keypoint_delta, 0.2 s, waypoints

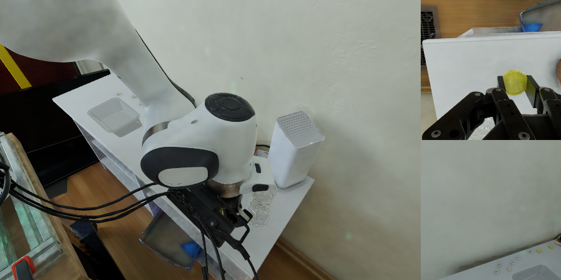R 17 512 241, -1 100 0, -72 -1 69, 31. Camera 577, -2 70 71, 100 3 0

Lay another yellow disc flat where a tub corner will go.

R421486572480499521524500479
